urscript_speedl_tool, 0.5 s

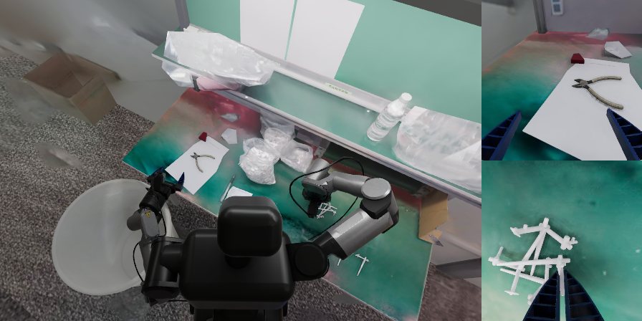R 377 1163 401, 27 96 -9, -90 28 32, 4. L -313 1102 531, 28 27 92, 96 0 -29, 102. Camera 1185, 1 88 48, 100 -1 0

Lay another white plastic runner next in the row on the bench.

speedl(in_tool([-0.002, -0.009, -0.027, 0.00, 0.00, -0.01]), a=5) # right
rq_move(255) # right
speedl(in_tool([0.000, 0.000, 0.000, 0.00, 0.00, 0.00]), a=5) # left
rq_move(0) # left
